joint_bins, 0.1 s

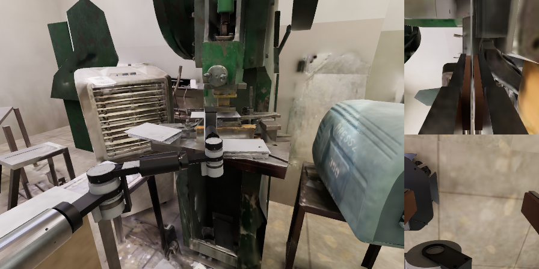R joints 70 40 -25 -100 139 114 51, 296 -498 155, -1 -1 -100, 1 -100 1, 74. L joints 1 90 -4 -58 3 79 3, 916 269 124, 93 36 0, 0 0 -100, 2. Torso joints 301. Base. Head 19 20. Camera 116 14 358, 88 31 -35, 33 -94 0

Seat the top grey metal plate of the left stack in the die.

128 128 128 128 128 128 128 255 128 129 128 132 128 127 126 0 128 128 128 128 128 128
